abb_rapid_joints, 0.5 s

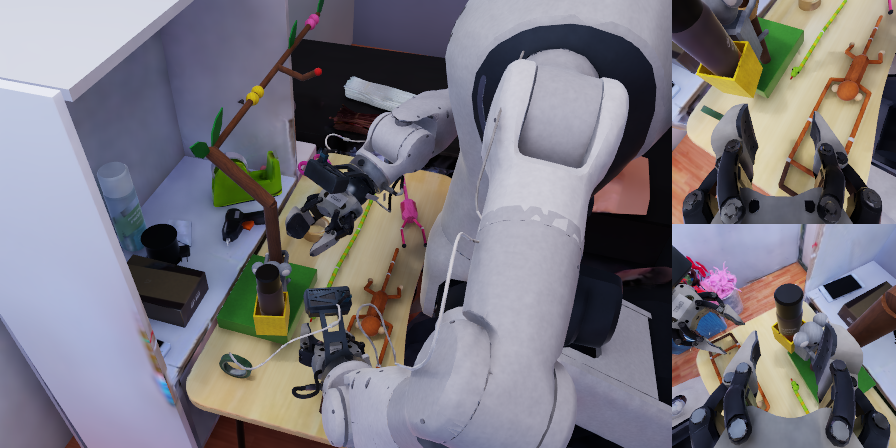R joints -74 -63 25 -114 -66 9 33, 324 137 237, 48 78 -40, 85 -52 1, 56. L joints 86 -20 -19 -97 63 -2 30, 259 231 127, 49 -74 -46, -86 -50 -11, 56. Camera 53 802 957, 22 -69 -69, -95 -30 0
T_ROB_R: MoveAbsJ [-74.2,-62.7,25.0,-113.6,-65.7,9.4,33.0], vmax, fine, tool0;
T_ROB_R: g_MoveTo 56.3;
T_ROB_L: MoveAbsJ [85.9,-19.6,-18.9,-97.1,63.0,-2.2,30.4], vmax, fine, tool0;
T_ROB_L: g_MoveTo 56.0;

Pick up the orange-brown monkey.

T_ROB_R: MoveAbsJ [-74.9,-60.2,26.0,-116.4,-63.8,8.8,33.2], vmax, fine, tool0;
T_ROB_R: g_MoveTo 56.4;
T_ROB_L: MoveAbsJ [82.1,-22.7,-16.4,-106.5,74.4,-3.2,8.5], vmax, fine, tool0;
T_ROB_L: g_MoveTo 55.5;
